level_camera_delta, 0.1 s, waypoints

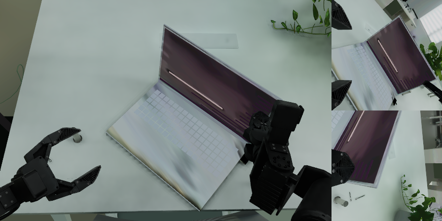R 260 653 334, 19 56 81, 97 0 -23, 0. L -148 660 253, 66 37 65, 49 44 -75, 90. Camera 866, 3 88 47, 100 -4 0

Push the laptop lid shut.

R520501524500500500500 L510506505504510504499
